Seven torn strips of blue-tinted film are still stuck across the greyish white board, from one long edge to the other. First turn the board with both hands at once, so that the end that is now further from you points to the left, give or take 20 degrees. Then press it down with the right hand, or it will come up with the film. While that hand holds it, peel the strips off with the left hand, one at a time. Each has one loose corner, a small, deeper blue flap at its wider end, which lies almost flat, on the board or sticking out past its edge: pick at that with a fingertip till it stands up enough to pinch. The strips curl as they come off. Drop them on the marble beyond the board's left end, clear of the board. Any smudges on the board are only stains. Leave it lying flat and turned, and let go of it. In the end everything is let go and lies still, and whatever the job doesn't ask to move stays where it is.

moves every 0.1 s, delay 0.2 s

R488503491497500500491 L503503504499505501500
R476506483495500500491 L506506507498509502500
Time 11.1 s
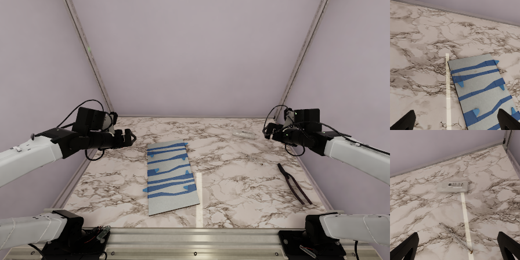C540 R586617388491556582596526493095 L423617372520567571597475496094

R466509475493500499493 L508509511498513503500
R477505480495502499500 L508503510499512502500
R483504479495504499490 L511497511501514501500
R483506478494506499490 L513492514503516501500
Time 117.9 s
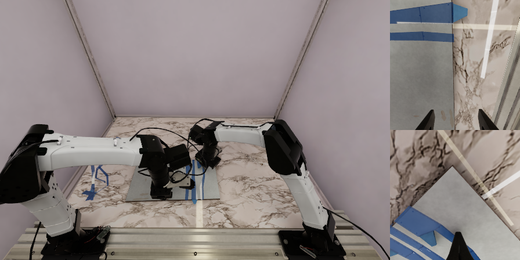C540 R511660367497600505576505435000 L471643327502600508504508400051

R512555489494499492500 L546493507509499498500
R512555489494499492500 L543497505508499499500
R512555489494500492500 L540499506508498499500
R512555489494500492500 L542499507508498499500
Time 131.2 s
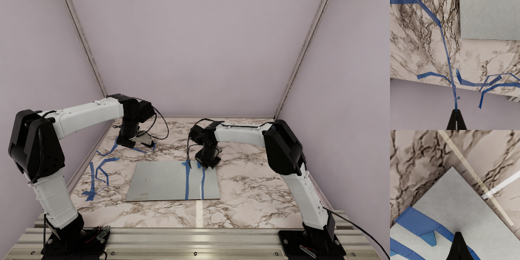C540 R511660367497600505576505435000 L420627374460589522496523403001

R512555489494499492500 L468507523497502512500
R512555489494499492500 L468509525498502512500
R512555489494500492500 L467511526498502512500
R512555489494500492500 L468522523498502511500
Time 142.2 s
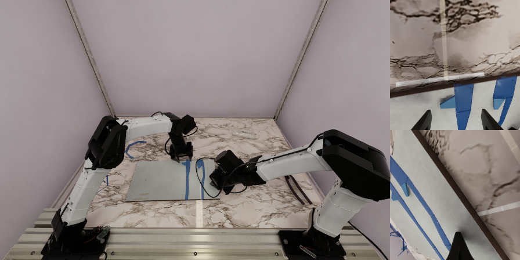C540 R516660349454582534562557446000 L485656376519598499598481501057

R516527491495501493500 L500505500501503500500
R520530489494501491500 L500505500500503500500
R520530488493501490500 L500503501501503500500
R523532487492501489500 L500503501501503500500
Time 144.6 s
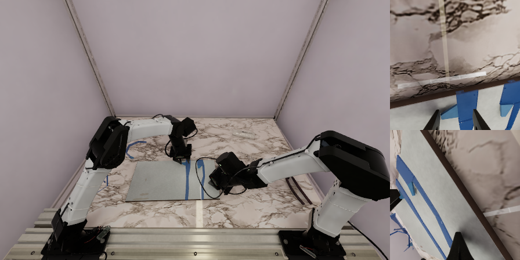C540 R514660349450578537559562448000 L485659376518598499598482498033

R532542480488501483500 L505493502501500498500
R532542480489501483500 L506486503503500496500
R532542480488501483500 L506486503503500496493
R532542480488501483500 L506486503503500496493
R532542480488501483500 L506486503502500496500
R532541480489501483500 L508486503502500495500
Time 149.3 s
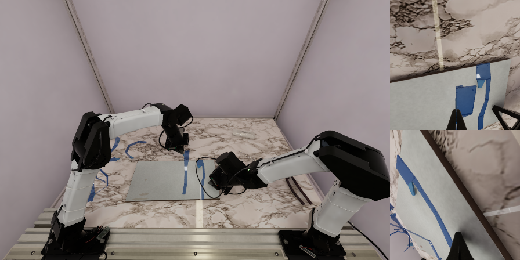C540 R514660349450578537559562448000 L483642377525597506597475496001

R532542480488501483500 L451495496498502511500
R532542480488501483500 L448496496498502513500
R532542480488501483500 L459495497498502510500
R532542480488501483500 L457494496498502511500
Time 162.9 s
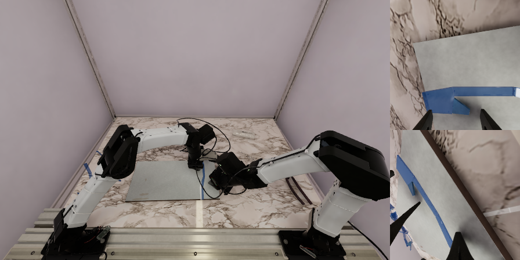C540 R514660349450578537558562448000 L502659372516597518492520402055

R532542480488501483500 L501500502
R532542480488501483500
R532542480488501483500
R532542480488501483500 L501500501501500499487
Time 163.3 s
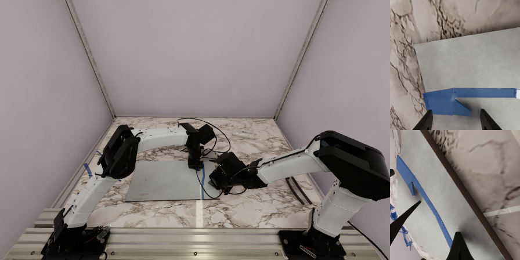C540 R514660349450578537558562448000 L502659373516597519492520402055

R532541480488501483500 L500500501501500499487
R532542480488501483500 L500501501501500500475
R532542480488501483500 L500500501501500500483
R532542480488501483500 L500500500501500500490
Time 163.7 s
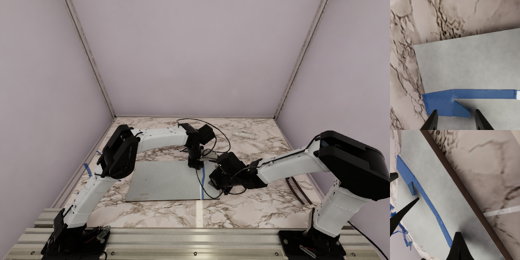C540 R514660349450578537558562448000 L503659373517597519492520402040

R532542480488501483500 L501499502
R532542480488501483500 L502491503502500499500
R533542480488501483500 L503484504503500497500
R532542480488501483500 L503484504503500497493
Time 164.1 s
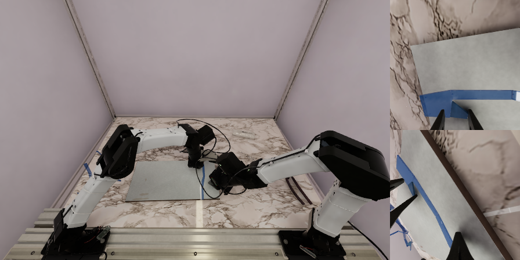C540 R514660350450578537558562448000 L503659372518597518492520402027

R532542480488501483500 L503484504503500498493
R532542480488501483500 L503484504503500498495
R532542480488501483500 L504484505504500497500
R532542480488501483500 L504484505504500497500
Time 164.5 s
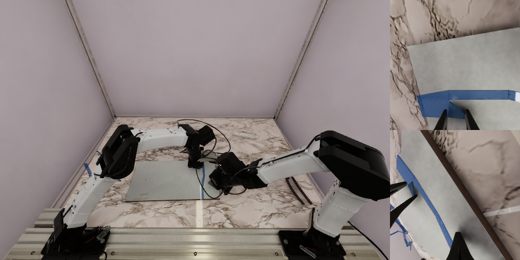C540 R514660350450578537558562448000 L503660371517597518491519402021

R532542480488501483500 L504484505504500497500
R532542480488501483500 L503487505503500498495
R532542480488501483500 L502491505503500498495
R532542480488501483500 L502494505
R532542480488501483500 L501497504
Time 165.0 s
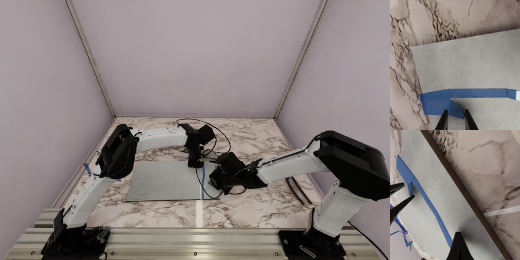C540 R514660350450578537558562448000 L503658371518597518491520402018

R532541480488501483500 L500499502
R532542480488501483500
R532542480488501483500 L498500499
R532542480488501483500 L497500499
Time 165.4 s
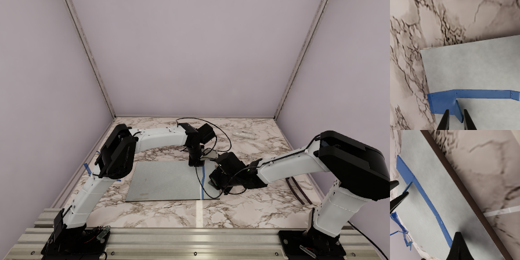C540 R514660350450578537558562448000 L504657373520596521492523403017

R533542480488501483500 L497500499
R532542480488501483500 L497500499
R532542480488501483500 L497500499
R532542480488501483500 L497500499
R532542480488501483500 L497501499
R532542480488501483500 L497502499
R532542480488501483500 L498502499
R532542480488501483500 L498502499
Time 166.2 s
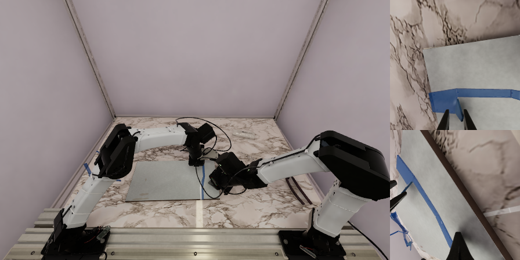C540 R514660350450578537558562448000 L504656373520596521492523403017

R532542480488501483500 L499502499
R533542480488501483500
R532542480488501483500
R533542480488501483500
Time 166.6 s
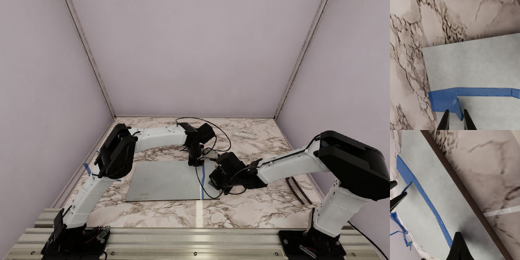C540 R514660350450578537558562448000 L503657373519596521492523403017

R532542480488501483500
R532542480488501483500
R532542480488501483500 L500501500500500500484
R533542480488501483500 L500501500500500500484
R532542480488501483500 L500501500500500500494
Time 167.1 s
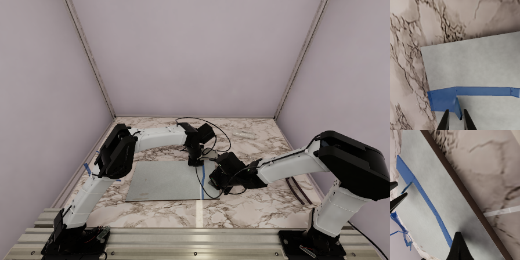C540 R514660350450578537558562448000 L503657373519596521492523403012

R532542480488501483500
R532542480488501483500
R532541480488501483500
R532542480488501483500 L500493500
R532542480488501483500 L499485500
R532542480488501483500 L498477501500499499499
R532542480488501483500 L498469501
R532542480488501483500 L497463501501499498499
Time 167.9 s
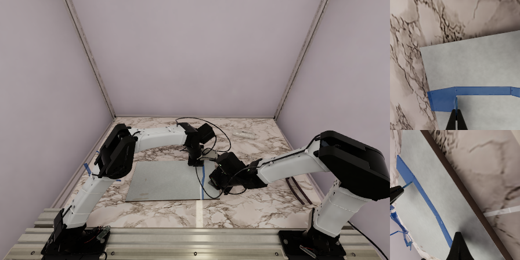C540 R514660350450578537558562448000 L503657373519596521491523403002

R533542480488501483500 L497458501502499497499
R534542480488501483500 L495449502503499495499
R535542481488501482500 L492438504505500493499
R535542481488501482500 L481432505505499491499
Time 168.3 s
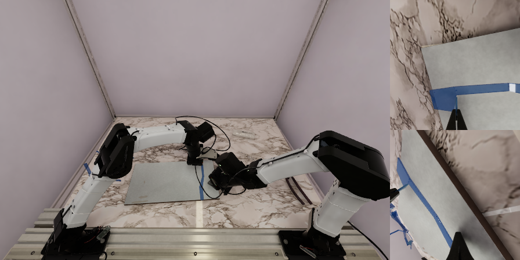C540 R514660349449578537558563449000 L501655372517597519491521403002

R535542481488501482500 L473431509507499490500
R535542480488501482500 L469450512507499492500
R535542480488501482500 L461474518506498495500
R535542480488501482500 L461494512503500497500
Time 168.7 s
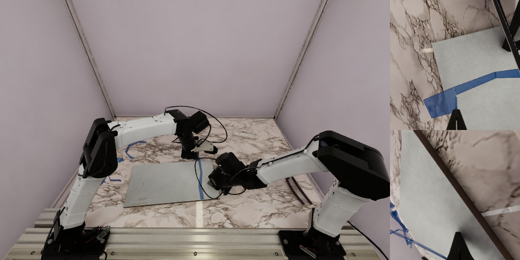C540 R513660349449578537558563449000 L495638370523595520493522403001

R535542480488501482500 L462501505501502498500
R535542480488501482500 L477497504501503496500
R535542480488501482500 L479489505502504494500
R535542480488501482500 L478488505502504493500
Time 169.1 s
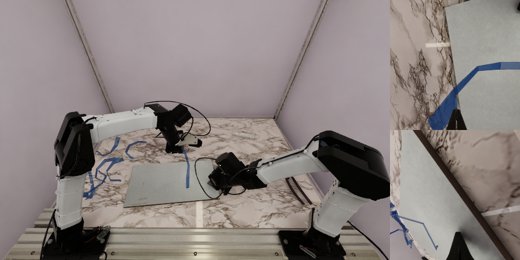C540 R513660349449578537558563449000 L479636373520595523498524403001

R535542480488501482500 L469491502501504493500
R535542480488501482500 L477492503501504494500
R535542480488501482500 L477492503501504494500
R535542480488501482500 L477493503501505494500
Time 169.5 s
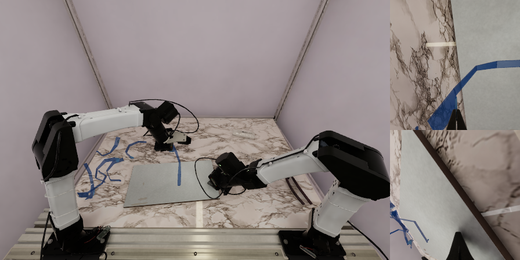C540 R513660349449578537558563449000 L468633374522595523500524403001

R535542480488501482500 L469495501500504494500
R536542480488501482500 L477494501501504494500
R536542481488501482500 L476493503501504494500
R535542480488501482500 L477494502501505494500
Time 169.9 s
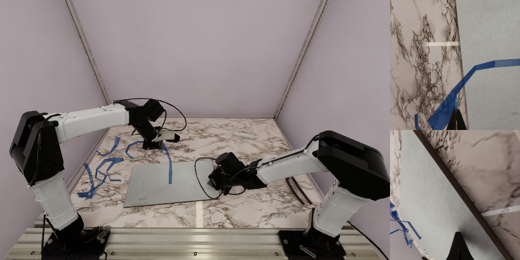C540 R513660349449578537558563449000 L456632375524594524501524403001

R535542480488501482500 L470496501500505494500
R535542480488501482500 L477496501500504494500
R535542480488501482500 L476495501500505494500
R535542480488501482500 L475497499499506494500
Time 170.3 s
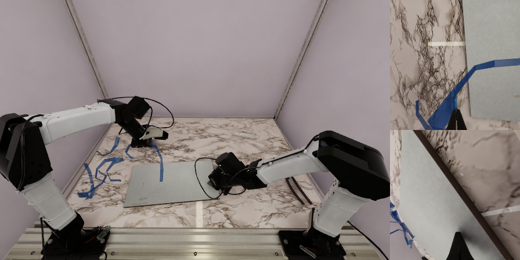C540 R513660349449578537558563449000 L445630376526593525504525403001

R535542480488501482500 L468499498498506494500
R535542480488501482500 L475500497498505495500
R535542480488501482500 L475500496498505495500
R535542480488501482500 L476500495498506495500
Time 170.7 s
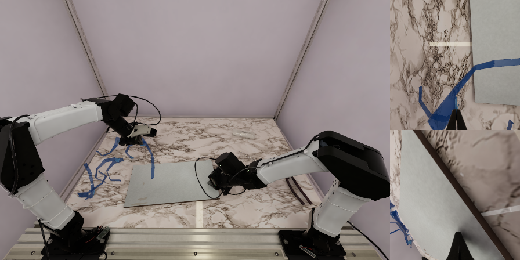C540 R513660349449578537558563449000 L433628378529592526506526404002

R535542480488501482500 L469501495498506494500
R535542480488501482500 L475501496498505495500
R535542480488501482500 L476502495498506495500
R535542480488501482500 L476502494498507494500
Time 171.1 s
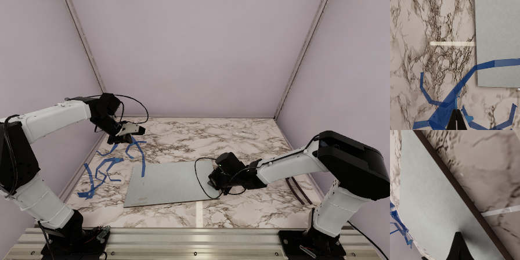C540 R513660349449578537558563449000 L422628379530592527507526404002

R535542480488501482500 L470503495498506493500
R536542480488501482500 L476503496498505494500
R536542480488501482500 L477504497498505494500
R535542480488501482500 L477505498498506494500
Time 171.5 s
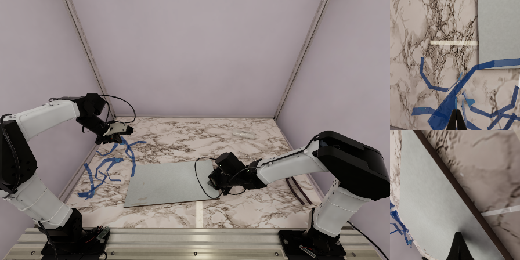C540 R513660349449578537558563449000 L410628379531591527508526404002

R535542480488501482500 L471506500497506493500
R535542480488501482500 L467515502497505493500
R536542480488501482500 L475521504498506493500
R535542480488501482500 L485522503499506493500
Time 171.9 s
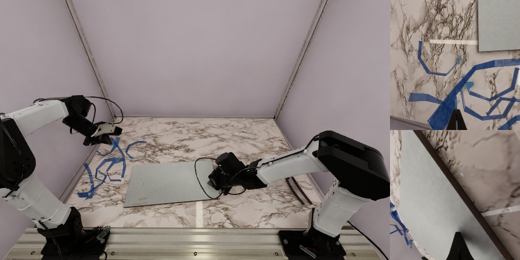C540 R513660349449578537558563449000 L398629377532591526509524403002

R535542480488501482500 L494523504500506494500
R535542480488501482500 L500524503500505494500
R535542480488501482500 L503526502500505494500
R535542480488501482500 L504524503500504494500
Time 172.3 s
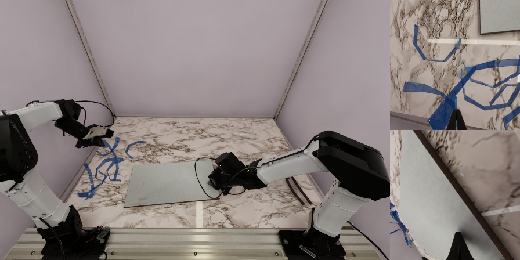C540 R513660349449578537558563449000 L390634378533591525508523403002

R535542480488501482500 L503520504500504494500
R535542480488501482500 L504518504500503494500
R535542480488501482500 L504517503500503494500
R535542480488501482500 L505518502499503494500
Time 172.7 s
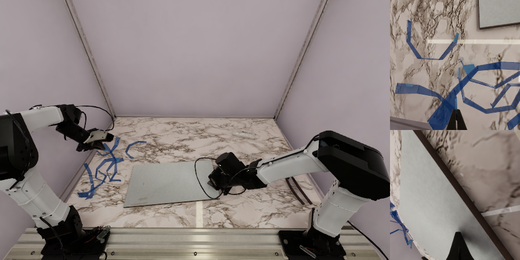C540 R513660349449578537558563449000 L389639378534591524507524403002

R536542480488501482500 L505518502499503494500
R536542480488501482500 L505516502499502494500
R535542480488501482500 L506514501499502494500
R535542480488501482500 L507511501499502495500
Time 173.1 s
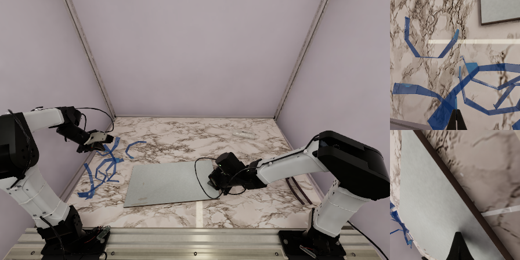C540 R513660349449578537558563449000 L388641378534591525506524403002

R535542480488501482500 L508509501499503495500
R535542480488501482500 L508509500498503495500
R535542480488501482500 L508509500498503494500
R535542480488501482500 L507508500498502495500
